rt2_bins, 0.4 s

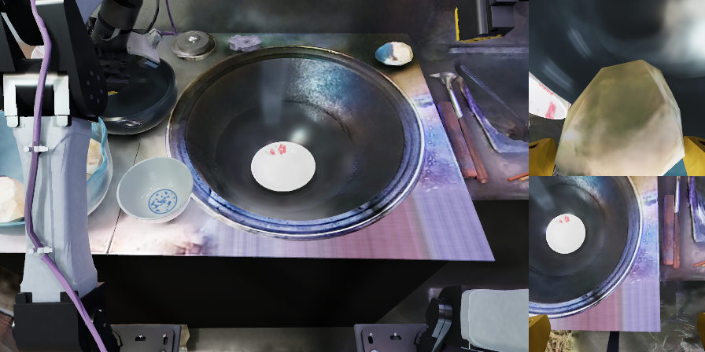R 272 -270 327, 49 1 -87, 0 -100 -1, 93. L 502 330 105, 7 56 -82, -90 -33 -30, 75. Camera -64 0 544, 57 1 -82, 0 -100 -1

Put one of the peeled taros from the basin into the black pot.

0 128 128 128 128 128 128 0 129 129 127 128 127 129 159
